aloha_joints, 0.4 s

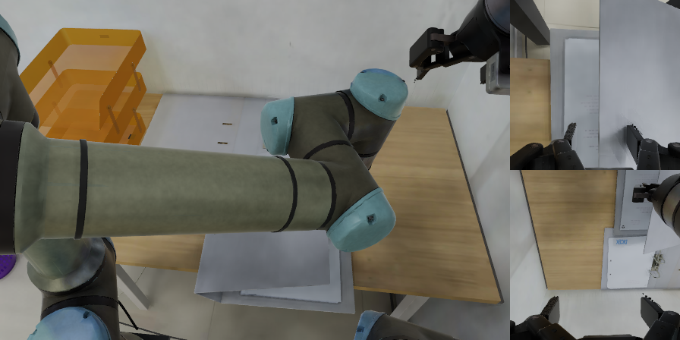R joints 75 -125 112 -105 -84 -11, 383 -237 428, 48 -1 -88, 2 100 0, 87. L joints 22 -83 109 -110 -87 -68, 308 -77 148, 0 14 -99, 0 99 14, 56. Camera -88 0 774, 62 9 -78, 9 -99 -5
[0.383, -1.453, 1.908, -1.914, -1.527, -1.187, 0.64, 1.315, -2.181, 1.948, -1.838, -1.461, -0.194, 0.99]

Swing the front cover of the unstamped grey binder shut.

[0.379, -1.334, 1.970, -2.175, -1.557, -1.187, 0.64, 1.315, -2.181, 1.948, -1.838, -1.461, -0.194, 1.00]
